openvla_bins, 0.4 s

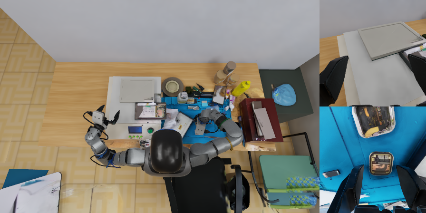R 246 100 1032, 0 32 95, -97 -24 8, 46. L -249 15 831, 34 -77 55, 94 32 -13, 82. Camera 1025, 1 -31 -95

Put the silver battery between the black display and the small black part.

127 123 118 126 127 127 143 128 128 128 128 128 128 255
